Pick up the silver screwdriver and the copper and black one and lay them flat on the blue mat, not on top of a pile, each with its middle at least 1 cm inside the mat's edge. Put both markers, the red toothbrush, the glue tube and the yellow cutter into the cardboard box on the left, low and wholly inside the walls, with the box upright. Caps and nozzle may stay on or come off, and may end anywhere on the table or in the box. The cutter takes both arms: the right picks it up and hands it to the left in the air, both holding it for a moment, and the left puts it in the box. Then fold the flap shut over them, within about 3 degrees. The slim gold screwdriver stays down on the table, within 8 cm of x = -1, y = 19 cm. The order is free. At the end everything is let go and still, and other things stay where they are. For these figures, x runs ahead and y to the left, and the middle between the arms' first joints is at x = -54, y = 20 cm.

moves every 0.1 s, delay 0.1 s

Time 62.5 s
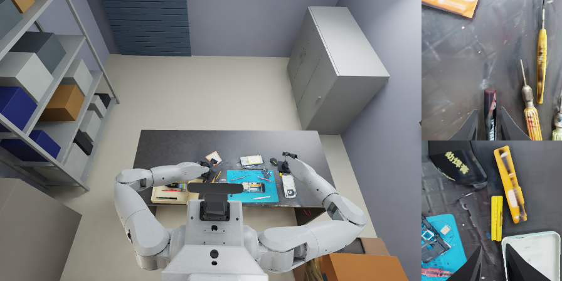C555 R622840425502599517599501484023e652750319 L498849420514597521583500445021e397761366

L501506500e502509496
L501505500e502509495
L500505497
L500503497
L500502498
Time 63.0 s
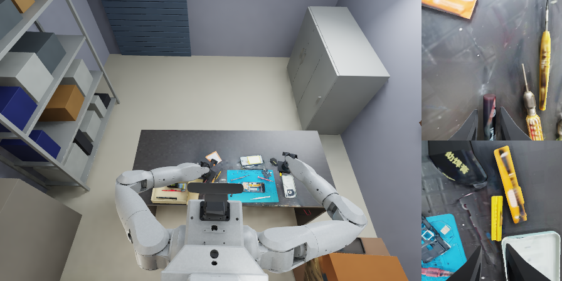C555 R622840425502599517599501484023e652750319 L499851421515596522584500445021e397763365

L500502498
L500502498499499500486
L500502498499499500486
L501502497499500500493
L502502496499500499495
L502502497499500499495
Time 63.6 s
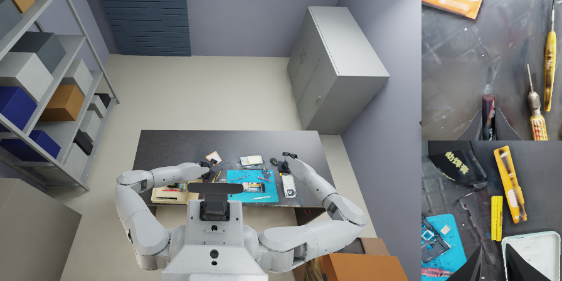C555 R622840425502599517599501484023e652750319 L498851421514596522584501445012e397763365

L502502497
L509499503
L515497508
L520489512
L520481514
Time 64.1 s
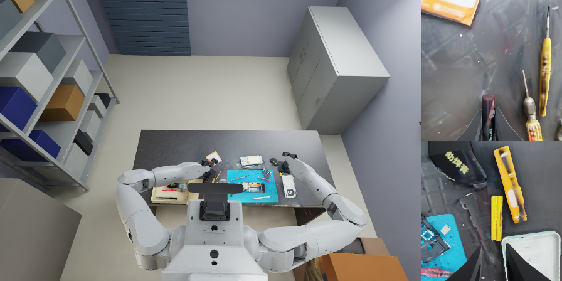C555 R622840425502599517599501484023e652750319 L500851422514597521583500445012e399764366

L500500500500500500490
L500500500500500500490
L499500497
L495499501
L496496505
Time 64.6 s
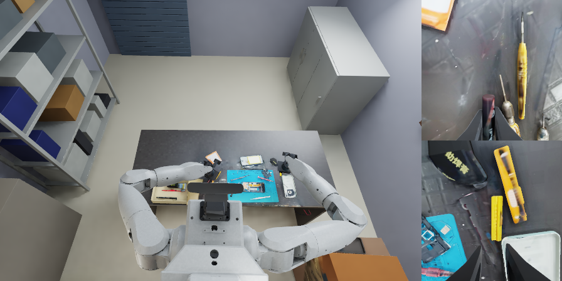C555 R622840425502599517599501484023e652750319 L504851420516597518583497444012e401764367

L496496505
L496485506
L496474506503499503490
L497463506503500503490
L500456509504500502490
L500470509503500501490e496479510
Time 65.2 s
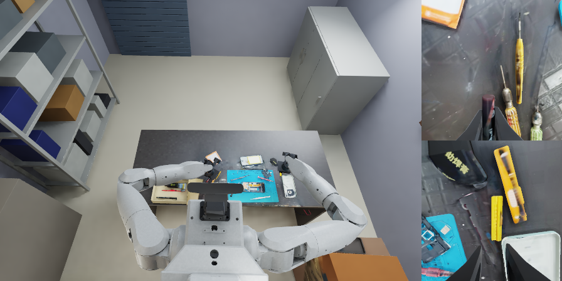C555 R622840425502599517599501484023e652750319 L503843420512597519583500445012e400762368

L498486507e498486507
L497496505
L498498502
L498498502
L498497503
L498498503
L498499502
hold
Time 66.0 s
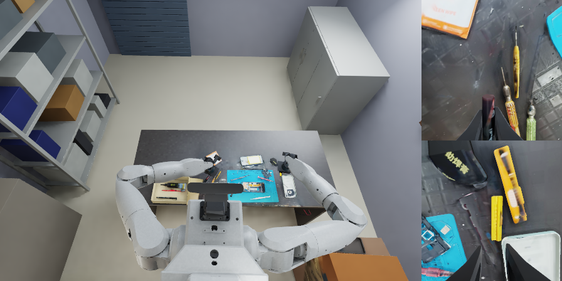C555 R622840425502599517599501484023e652750319 L503838421512597521583502444012e399757370

hold
hold
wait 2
L490485495500504500490
L480471489500509500490
L469475485500513500490
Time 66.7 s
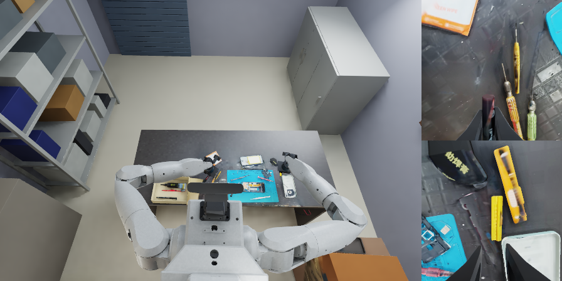C555 R622840425502599517599501484023e652750319 L501835419513597520581501441012e397756369

L463487486501514500490e464476484
L466498484500512501490e469481483
L466501480499512501490
L468499482500514500490
L470498484500513500490
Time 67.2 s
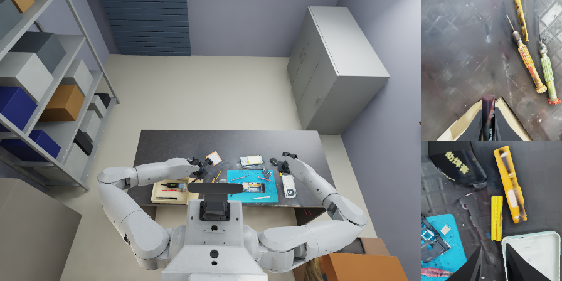C555 R622840425502599517599501484023e652750319 L486830412518597517565501424012e381746362

L466499485500512501490
L466499483500513501490
L469498484500512501490
L469497486501512500490e477494473
L469497486501513500490e477497469
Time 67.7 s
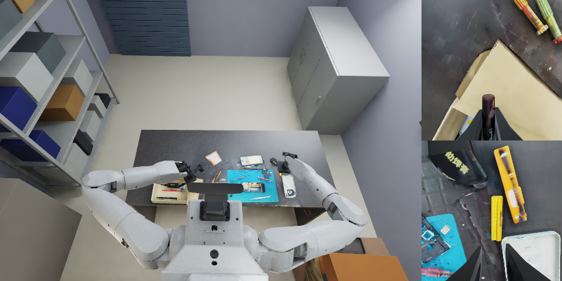C555 R622840425502599517599501484023e652750319 L471830404521597512545501410012e369738352

L468502481499512500490
L466507475497512501490
L468501480500513500490e481493470
L472493490502512500490e483498469
L469499486500511500490
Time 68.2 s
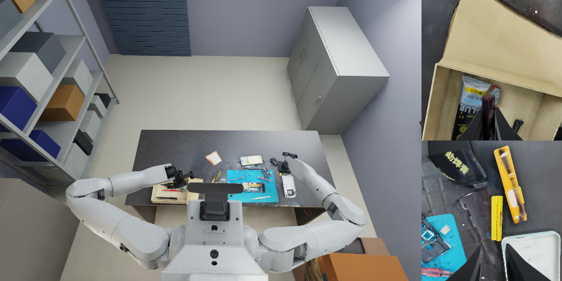C555 R622840425502599517599501484023e652750319 L457829397523597507522502402012e359734340

L467507473497513501490
L471503478498512500490
L475509490501509500490e491506474
L480521495502508500490e496516480
L483533487499508500490e498520483
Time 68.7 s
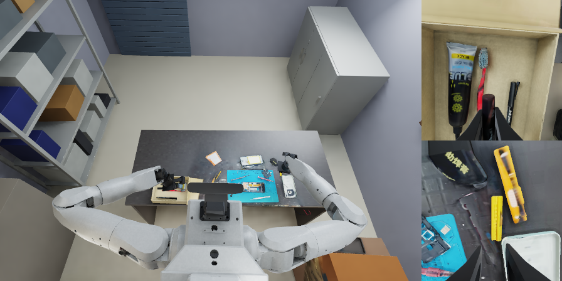C555 R622840425502599517599501484023e652750319 L444829391524597504504503400012e353732328

L486548479496506501490e502525489
L490553483496503501490e505528494
L495540490e505524496
L499531492e505521497
L503524493
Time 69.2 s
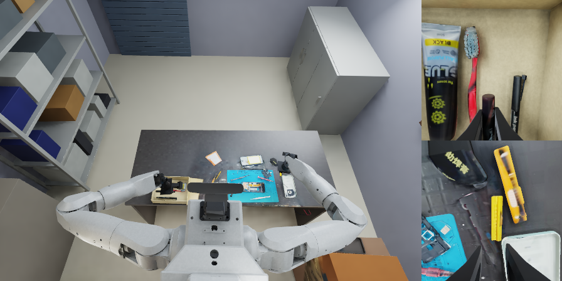C555 R622840425502599517599501484023e652750319 L439843389523597501499502400012e354739324

L503517492
L501511495
L501505499500501500514e501508496
L501502500500501500509e501508496
L501505495499500500507
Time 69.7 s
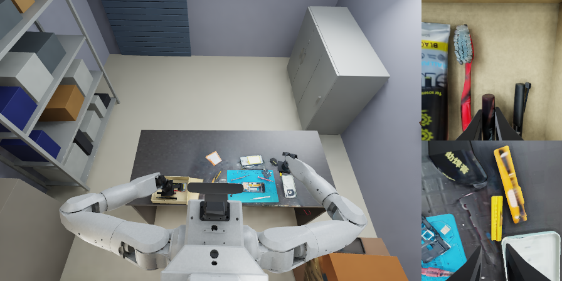C555 R622840425502599517599501484023e652750319 L439847389524597501498502400017e355744324

L501507490
L501504495
L501502497
L501484498
L501466499
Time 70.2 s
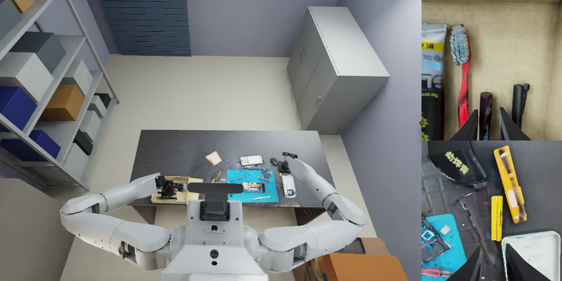C555 R622840425502599517599501484023e652750319 L439848387524597500497501400021e354744323

L502449501
L496442506
L496463504
L498487501
L497502498
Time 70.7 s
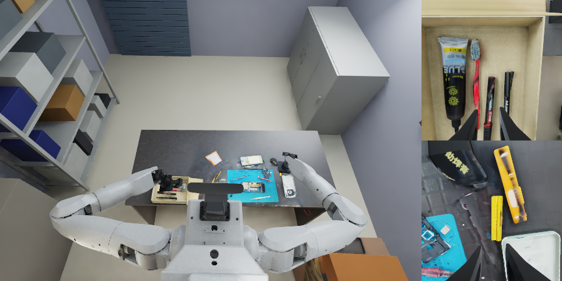C555 R622840425502599517599501484023e652750319 L440828388524597501497501400021e351737320

L500503497
hold
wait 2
R501507501
R503514503500499500500
R503519503
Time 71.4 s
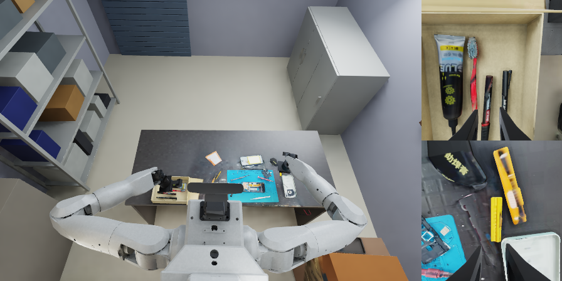C555 R623841426502598517599501484023e652750319 L440829387524597500497500400021e351737319

R499520501
R497519499e497501507
R498517498e498498508
R500508502
R500501507
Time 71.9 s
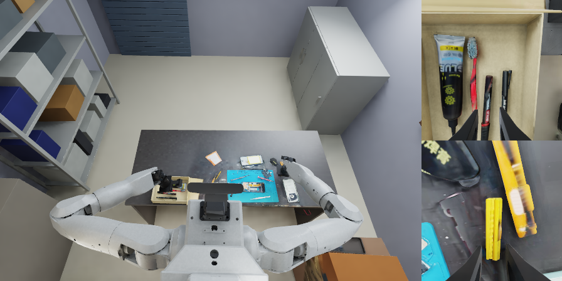C555 R623851424502599516599500485023e650752321 L440829387524597500497500400021e351737319

R499502504
R498505501
R498503501
R499502501e500497504
Re500496504
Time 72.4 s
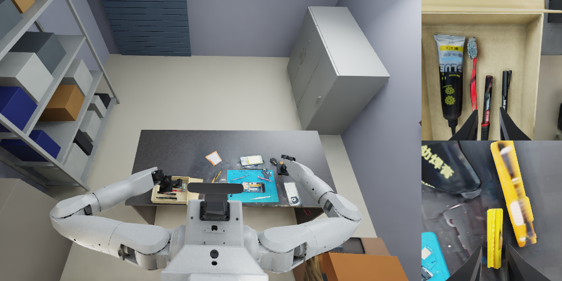C555 R623851426502599517599501485023e650752322 L440829387524597500497500400021e351737319

hold
R500500500500500500484
R499500500500500500484
R499501499500500500493
hold
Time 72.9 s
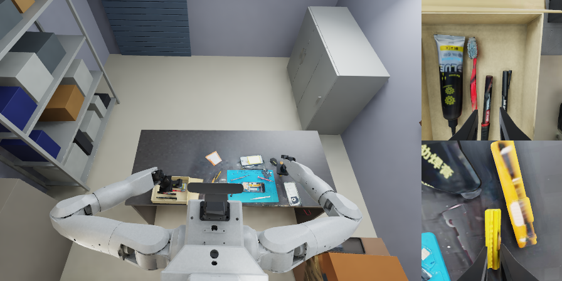C555 R623851426502598517599501485012e650751323 L440829387524597500497500400021e351737319

hold
hold
R500489500
R500479500
R502469500
R504461503
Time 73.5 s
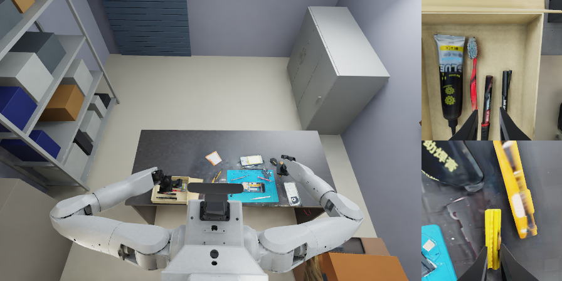C555 R622848425502599516599501484012e651750322 L440829387524597500497500400021e351737319

R503472504
R501489502
hold
R499503497
R499502498
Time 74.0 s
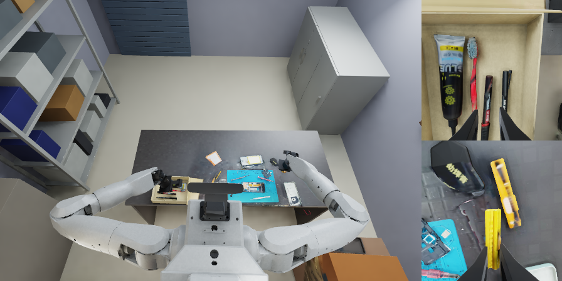C555 R623838427502598518599501484012e653746321 L440829387524597500497500400021e351737319

hold
hold
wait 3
R489498496504495499490 L503499500500500498515
R478495493508490499490 L506498501500500496515
R467493488511486500490 L512496501500500492510
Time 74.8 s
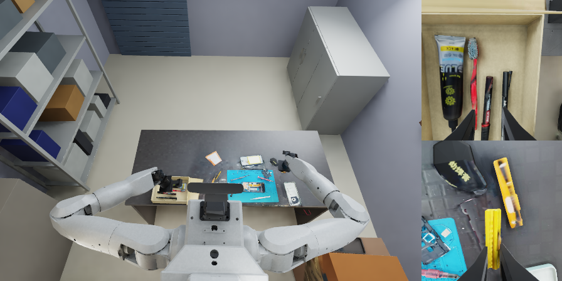C555 R621838426502598521599500489011e653745320 L440829387525597500498500400030e351737319

R468492487512486500490 L516494503500500490500
R482495491508491500490 L510496501500500493500
R481495491508491501490 L512497501500500493500
R476492492512488501490 L518494502500500489500
R480494491508491501490 L513495502500500492500
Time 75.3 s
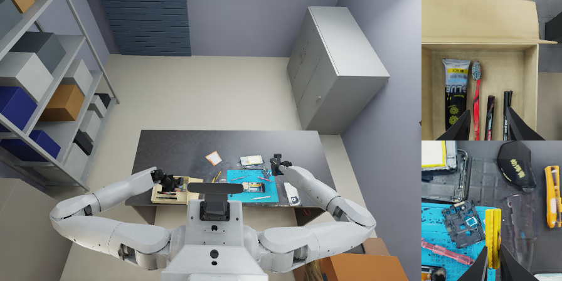C555 R607835423496592539600500510011e656743314 L447827388539592500498501400035e351738319

R479496490507491502490 L512496502500500492500
R474493493511488502490 L517495502499500489500
R466490489513485504490 L522493503499500487500
R464492486512485504490 L523494503500501487500
R467493487512485505490 L523493503500501486500
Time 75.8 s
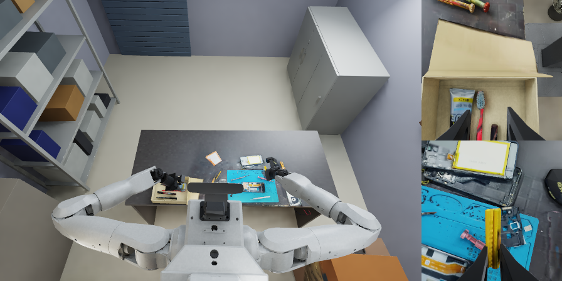C555 R592832418482583553595501531011e658741309 L456824389556583499498500400035e352739320

R467491488512485506490 L522494503500500487500
R467491488512485506490 L521494503500500487500
R467492488511485506490 L523493502500500487500
R466492488510485507490 L523493503500500487500
R465492489511485508490 L523493503500500486500e506516502
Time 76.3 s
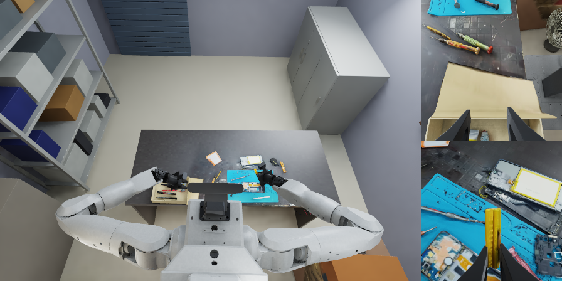C555 R575828413459568561583500555011e658741306 L467820391573568499498500400035e354743322

R465491490511485509490 L523494503500500486500e507517502
R464493488509484509490 L523496500499500486500
R464493489509484510490 L523498497498501487500
R464492490509485511490e494517503 L523495501499501487500
R465493491508485511490e493519504 L523494503500500486500
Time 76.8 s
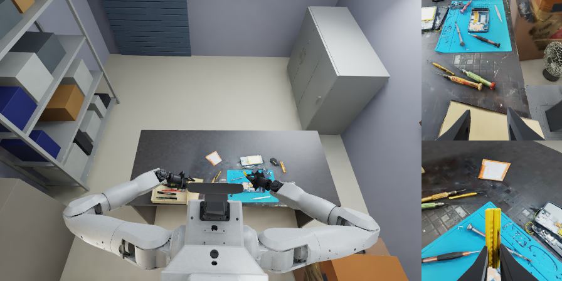C555 R557823408433549557565501576011e657744307 L478817392587549498498500400035e357750324

R463495487507484511490 L524492504500500486500
R463497486506484511490 L524494502499500487500
R463493489506485512490 L524494502500500487500
R464492491506485512490 L524493503500500486500
R464492491506485512490 L523493502500501486500
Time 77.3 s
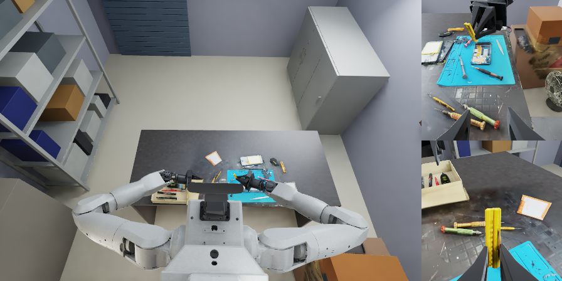C555 R539819403412527540542501591011e653753311 L489813394596527499498500400035e362757327

R463493491505485513490 L523494502500501486500e516525504
R464493491504485513490 L523494502500501487500e517525503
R477496495502491508490e486521508 L516498499499500492500
R480495497501492507490e487519506 L514500496499501493500
R482497495501492507490 L512497499500500492500
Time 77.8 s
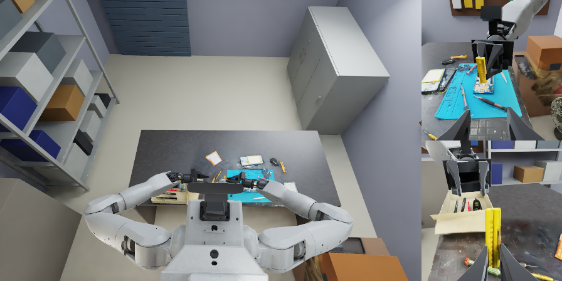C555 R524815399402507520520500598011e645763318 L500810395600507498498501400035e369767330

R481500493501492507490 L511497501499500493500
R483496496501494506490 L510497500500501495500
R487496497501495505490 L509496500500501495500
R490496498501496504490 L506497502500500496500
R492497499500496503490 L505498501500500497500
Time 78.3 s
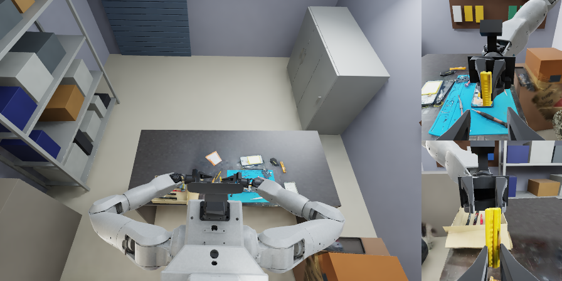C555 R516814396400497509509501600011e640769321 L504809396600498498498500400035e372771331

R492497498500496503490 L504498499500500497500
R493498499501497503490 L504497500500500497500
R492497500501497503490 L504498500500500497500
R493497500501497503490 L504498500
R495497501501498502490 L502499500
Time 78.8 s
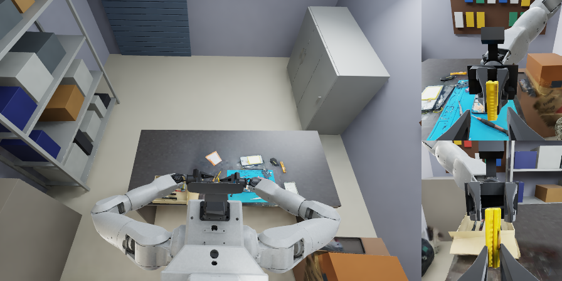C555 R513814395400492503503501600011e637772323 L506808396600494499499500400035e374772331

R498497501
R500498501
R501498501
R501498501
R501498501
R501498501
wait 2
